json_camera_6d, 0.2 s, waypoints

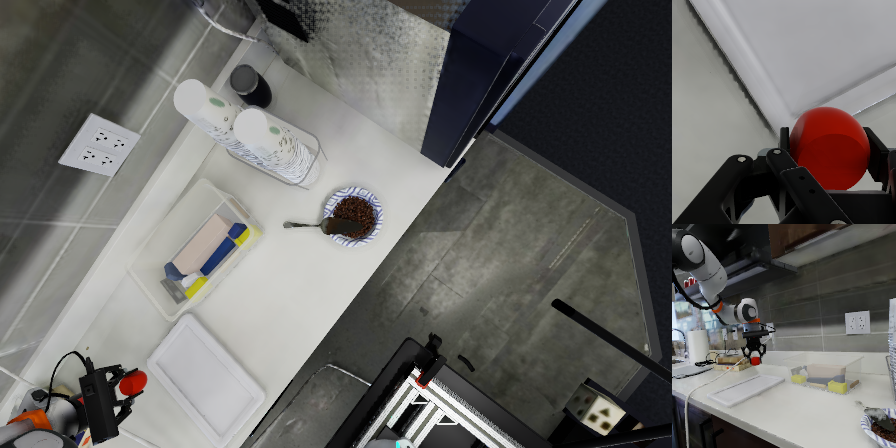R -516 406 750, 19 6 98, 31 94 -12, 55. Camera 758, -19 -6 -98
{"arm": {"position": [-0.516, 0.406, 0.750], "rotation": [0.931, -0.329, -0.161, 0.312, 0.942, -0.120], "gripper": 0.055}}

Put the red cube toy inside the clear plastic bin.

{"arm": {"position": [-0.494, 0.377, 0.731], "rotation": [0.964, -0.190, -0.185, 0.176, 0.980, -0.090], "gripper": 0.015}}
